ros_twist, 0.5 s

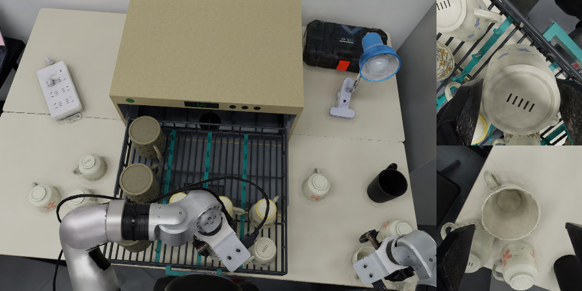R 196 -367 103, 1 6 -100, 84 54 4, 80. L 190 -13 191, -19 -19 -96, -68 74 -1, 59. Camera 78 -20 958, 40 3 -92, 7 -100 0

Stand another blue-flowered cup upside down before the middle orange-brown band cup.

right_twist: {linear: {x: -0.003, y: -0.008, z: -0.009}, angular: {x: -0.06, y: 0.02, z: 0.02}}
right_gripper: {position: 0.081}
left_twist: {linear: {x: 0.001, y: 0.000, z: 0.001}, angular: {x: 0.00, y: -0.01, z: 0.00}}
left_gripper: {position: 0.040}
